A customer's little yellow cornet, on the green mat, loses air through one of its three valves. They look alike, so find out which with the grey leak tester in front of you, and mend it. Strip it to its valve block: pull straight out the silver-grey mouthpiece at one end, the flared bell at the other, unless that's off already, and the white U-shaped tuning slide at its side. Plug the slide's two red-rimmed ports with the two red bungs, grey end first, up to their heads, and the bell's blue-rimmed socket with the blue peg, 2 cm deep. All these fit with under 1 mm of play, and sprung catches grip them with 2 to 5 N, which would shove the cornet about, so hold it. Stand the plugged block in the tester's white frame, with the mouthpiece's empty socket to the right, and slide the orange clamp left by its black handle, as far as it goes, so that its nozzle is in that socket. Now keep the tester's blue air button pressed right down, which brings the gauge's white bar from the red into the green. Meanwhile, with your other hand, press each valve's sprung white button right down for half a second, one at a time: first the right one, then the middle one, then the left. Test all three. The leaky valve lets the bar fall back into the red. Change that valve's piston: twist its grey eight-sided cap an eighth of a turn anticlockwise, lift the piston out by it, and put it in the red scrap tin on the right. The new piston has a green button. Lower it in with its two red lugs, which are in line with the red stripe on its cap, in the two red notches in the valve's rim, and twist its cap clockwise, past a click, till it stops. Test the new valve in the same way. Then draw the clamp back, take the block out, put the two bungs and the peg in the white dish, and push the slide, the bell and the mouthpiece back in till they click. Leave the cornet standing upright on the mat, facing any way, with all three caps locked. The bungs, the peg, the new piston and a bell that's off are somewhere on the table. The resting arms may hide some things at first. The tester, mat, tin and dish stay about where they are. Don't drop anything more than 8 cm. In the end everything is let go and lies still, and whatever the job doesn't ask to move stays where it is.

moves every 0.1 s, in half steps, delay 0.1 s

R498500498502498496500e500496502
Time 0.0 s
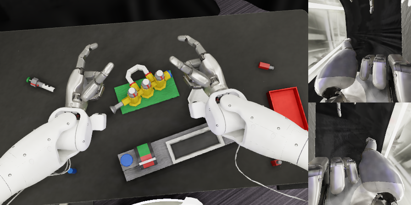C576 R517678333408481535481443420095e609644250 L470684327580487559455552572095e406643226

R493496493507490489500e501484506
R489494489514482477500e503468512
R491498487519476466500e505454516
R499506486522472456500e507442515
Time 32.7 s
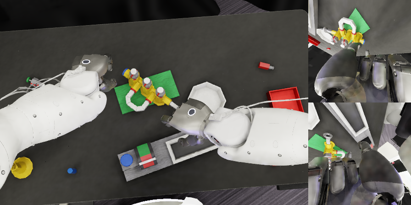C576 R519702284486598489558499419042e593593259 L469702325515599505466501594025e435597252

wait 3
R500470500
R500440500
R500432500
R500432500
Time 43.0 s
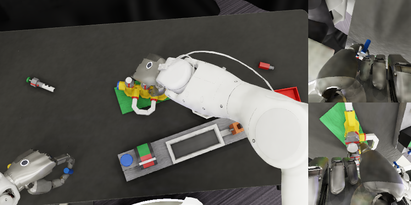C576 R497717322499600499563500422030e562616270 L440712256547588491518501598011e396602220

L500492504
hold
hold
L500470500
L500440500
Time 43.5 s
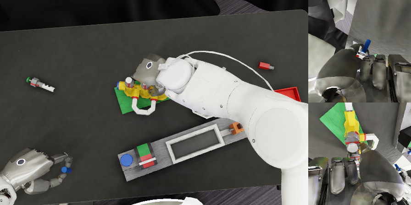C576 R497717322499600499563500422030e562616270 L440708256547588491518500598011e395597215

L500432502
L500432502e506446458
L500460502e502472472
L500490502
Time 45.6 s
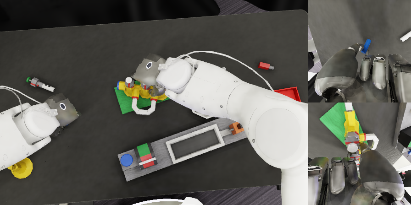C576 R497717322499600499563500422030e562616270 L436722299458591498547524585011e411610239

L552518599528504529493e539578532
L550512589530498525493e538580523
L545510576528494523493e539580515
L539506562526490520493e539578509
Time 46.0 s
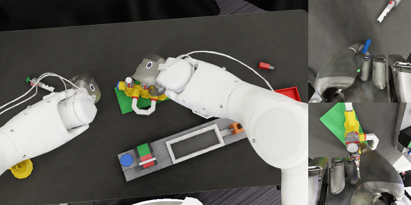C576 R497717322499600499563500422030e562616270 L446724319440578516542514589011e419627245

L530504547525486516493e536574501
L517504534521482516493e534570497
L506506521515480515493e533562493
L501506508513482513493e529554491
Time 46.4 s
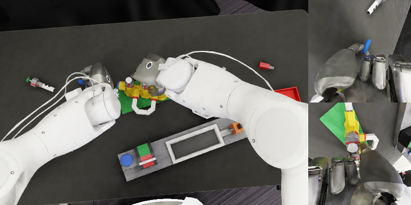C576 R497717322499600499563500422030e562616270 L450725327428567519529504596011e427642245

L496508500509484511493e523544488
L492508497505486508493e519534490
L494506495505490507493e515524493
L498504496504494504493e508514495
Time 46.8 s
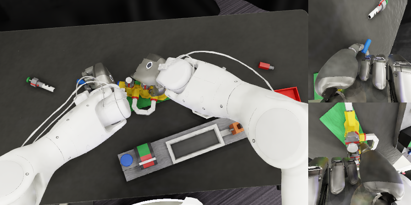C576 R497717322499600499563500422030e562616270 L448726326422560515518500598011e431650243

Le504506498
hold
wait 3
L500502502
L500506500
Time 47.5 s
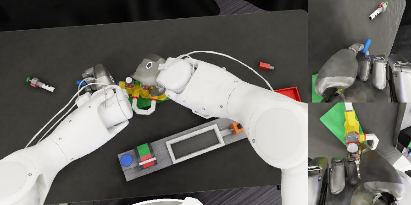C576 R497717322499600499563500422030e562616270 L448726326421560514517500599011e432651243

L502508500
L500508500e509482515
L502508500e509478517
L502504504
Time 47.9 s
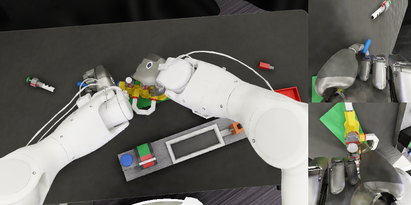C576 R497717322499600499563500422030e562616270 L448728326421560514517500599011e433649244

L502504500
L500504500
L500506500
L500506500e505490508
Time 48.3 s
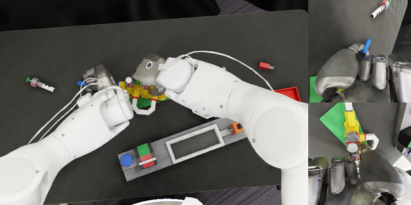C576 R497717322499600499563500422030e562616270 L448729326421560514517499599011e434649245

L500504500e505488508
hold
hold
hold
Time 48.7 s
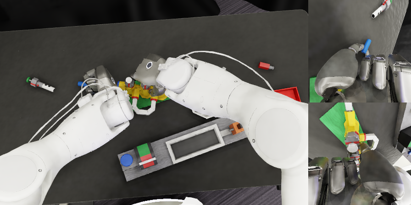C576 R497717322499600499563500422030e562616270 L448730326421560514517500598011e435648246

hold
L500500500500500500518
L500500500500500500518
L500500500500500500511
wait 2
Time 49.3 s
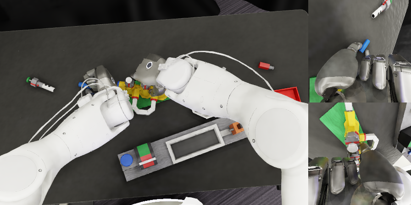C576 R497717322499600499563500422030e562616270 L448730326421560514517500598023e434647246

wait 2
L500480500
L500460500
L496454502
L496454500
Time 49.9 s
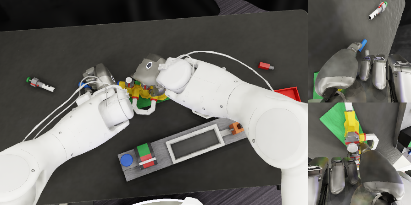C576 R497717322499600499563500422030e562616270 L449723326421560514518500598023e432645246

L496474500
L496494502
hold
hold
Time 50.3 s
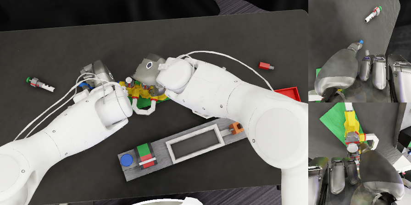C576 R497717322499600499563500422030e562616270 L448720326421560514517499598023e429641246

L500472500
L500442500
L498430502
L498432500
L498462500
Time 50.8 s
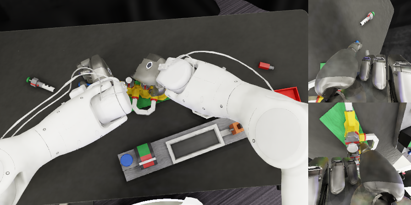C576 R497717322499600499563500422030e562616270 L449706326421560514518500598023e425636246

L496492500
hold
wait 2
L500508500496498496500e498500500
L498526498491496483500e494506495
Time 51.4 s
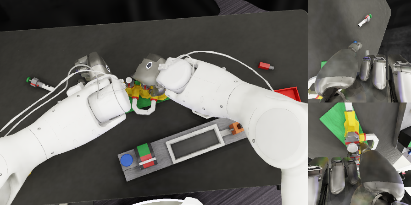C576 R497717322499600499563500422030e562616270 L448705326422561513517500599023e423635246

L501544494487494469500e487510489
L501556492482492456500e481514484
L505558492481492446500e480518480
L505552494483492440500e476520476
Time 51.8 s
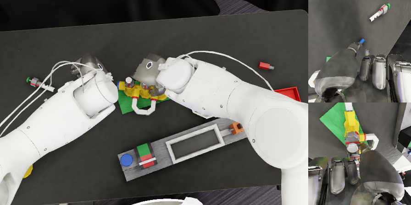C576 R497717322499600499563500422030e562616270 L449717325446584500513508599023e421638243

L504538498487494439500e476520474
L502522502491498439500e476518474
L495508506497500444500e478516474
L487496507504500452500e480514476
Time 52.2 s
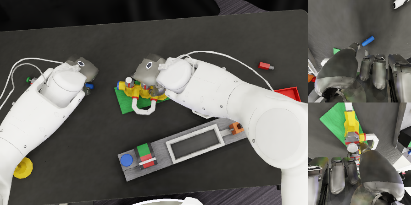C576 R497717322499600499563500422030e562616270 L448723326490599493516508598023e416642238

L483490507507502462500e482512478
L484490505506502472500e487510485
L488494501503500484500e493504491
L494498499e498502496
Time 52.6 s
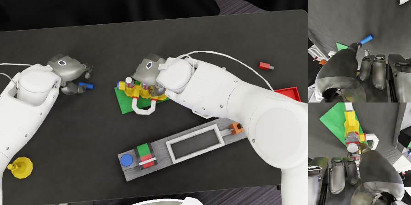C576 R497717322499600499563500422030e562616270 L445721327511599498517500598023e413644234

hold
hold
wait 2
L494518501e510508505
L480550502e525522510
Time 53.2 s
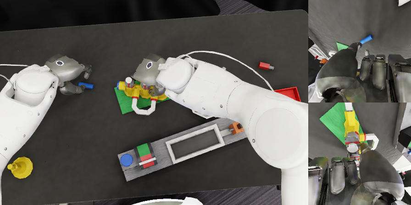C576 R497717322499600499563500422030e562616270 L444723327512599498517500599023e414645234

L482556498e527524510
L494526497e514512503
hold
hold
